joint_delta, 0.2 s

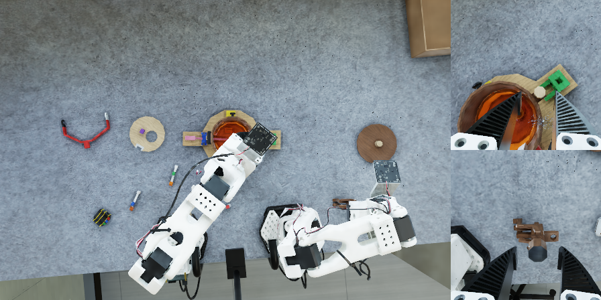R joints 78 -31 31 90 -14, 26 -250 79, 0 1 -100, -7 -100 -1, 31. L joints 43 -22 31 42 -90, 169 -61 95, 43 -44 -79, -72 -69 -1, 24. Camera 156 -9 696, 1 1 -100, -10 -100 -1

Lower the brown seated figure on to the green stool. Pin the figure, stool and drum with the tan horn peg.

R506502553442511499 L508536499472507499
